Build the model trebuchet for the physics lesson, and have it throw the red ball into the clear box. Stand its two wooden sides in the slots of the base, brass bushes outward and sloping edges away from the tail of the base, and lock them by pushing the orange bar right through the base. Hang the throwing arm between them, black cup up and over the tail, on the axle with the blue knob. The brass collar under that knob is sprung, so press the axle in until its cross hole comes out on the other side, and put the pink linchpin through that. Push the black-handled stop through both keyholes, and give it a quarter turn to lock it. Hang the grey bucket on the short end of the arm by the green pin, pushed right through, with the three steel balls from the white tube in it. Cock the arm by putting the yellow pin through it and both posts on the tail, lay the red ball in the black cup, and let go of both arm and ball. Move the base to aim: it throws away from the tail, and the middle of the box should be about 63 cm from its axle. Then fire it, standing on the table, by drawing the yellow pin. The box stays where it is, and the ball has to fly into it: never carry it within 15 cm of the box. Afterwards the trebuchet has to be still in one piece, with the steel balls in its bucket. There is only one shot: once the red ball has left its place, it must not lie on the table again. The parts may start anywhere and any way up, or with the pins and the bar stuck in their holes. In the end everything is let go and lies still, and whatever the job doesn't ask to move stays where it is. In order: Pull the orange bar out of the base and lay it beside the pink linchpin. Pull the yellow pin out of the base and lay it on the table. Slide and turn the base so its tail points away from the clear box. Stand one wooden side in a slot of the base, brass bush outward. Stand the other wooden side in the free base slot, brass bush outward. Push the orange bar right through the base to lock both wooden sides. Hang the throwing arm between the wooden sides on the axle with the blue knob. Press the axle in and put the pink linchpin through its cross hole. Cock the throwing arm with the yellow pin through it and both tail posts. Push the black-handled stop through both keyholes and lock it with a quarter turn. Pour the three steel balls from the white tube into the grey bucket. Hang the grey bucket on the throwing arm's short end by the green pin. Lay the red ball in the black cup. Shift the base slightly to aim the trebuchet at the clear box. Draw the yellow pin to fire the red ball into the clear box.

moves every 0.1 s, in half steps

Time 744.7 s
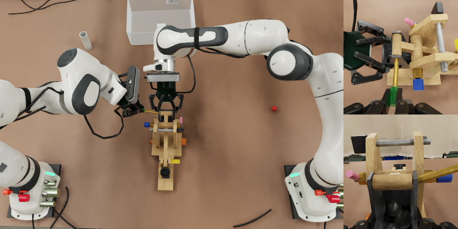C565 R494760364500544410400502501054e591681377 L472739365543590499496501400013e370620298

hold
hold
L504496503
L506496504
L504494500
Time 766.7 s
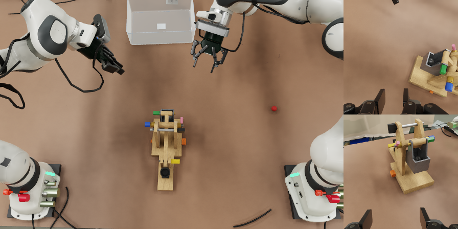C565 R530743410469560426408498538070e625655377 L454720397555583492529472409030e367619303

R554486517504518500500 L433486523489480523500
R560486514506520499500 L429484522491478522500
R561486513508520498500 L424486522490476525500
R571488515511522499500 L413486526489474529500
R554486508507518501500 L429486518491478524500
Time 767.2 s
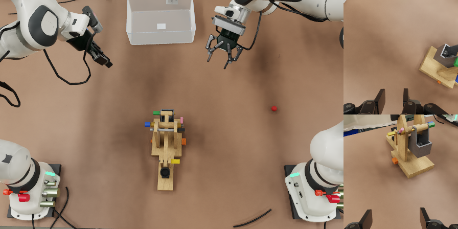C565 R546743416462566435413498549070e633645371 L441718403544589493545471415030e367619302

R559486503507518501500 L427486519494478525500
R563486502508520498500 L421488520494476525500
R572488502510522498500 L411486522494472529500
R555486499508518498500 L425488515494476525500
R557484493510518498500 L425486513494476525500
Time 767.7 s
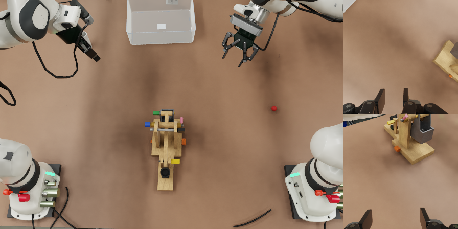C565 R561743419458571444419497558070e637637362 L430716409535593495558474423030e368619302

R560484492510518498500 L420486513495474527500
R570486489511520495500 L409486518494472529500
R552486489510516498500e489454434 L426486513496476524500
R554486483509518496500e482452429 L424486512496474524500
R557486480511518495500 L418486510497472526500
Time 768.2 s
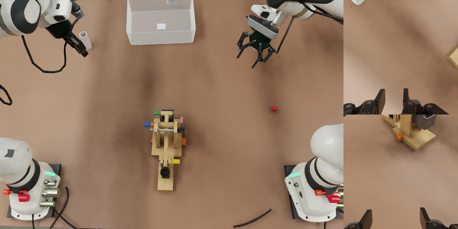C565 R575743418456577453424497565070e637629351 L417715413526596497570479432030e369619301

R566488476510520493500 L407484513497470530500
R550486479509516496500 L424484507499476525500
R552490474509516496500 L424482507499476525500
R552496469509516496500 L419482507499474527500
R560500463510518493500 L409480508498470529500
